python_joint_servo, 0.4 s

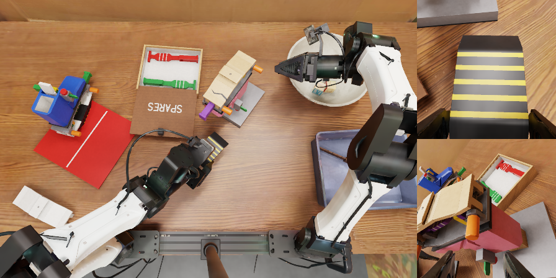R joints -11 123 102 -66 -69 -37, 448 -176 203, 21 91 -36, 59 -41 -70, 39. L joints -43 72 21 9 -1 0, 233 34 79, 54 -49 -68, -67 -74 0, 55. Camera 55 23 816, 30 -1 -95, 0 -100 1
right.servo_j([-0.195, 2.146, 1.785, -1.145, -1.204, -0.649])
right.gripper.move(0.039)
left.servo_j([-0.745, 1.260, 0.358, 0.150, -0.024, -0.005])
left.gripper.move(0.055)

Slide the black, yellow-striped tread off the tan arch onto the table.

right.servo_j([-0.183, 2.116, 1.748, -1.127, -1.207, -0.634])
right.gripper.move(0.038)
left.servo_j([-0.799, 1.457, 0.332, 0.331, -0.031, -0.011])
left.gripper.move(0.014)
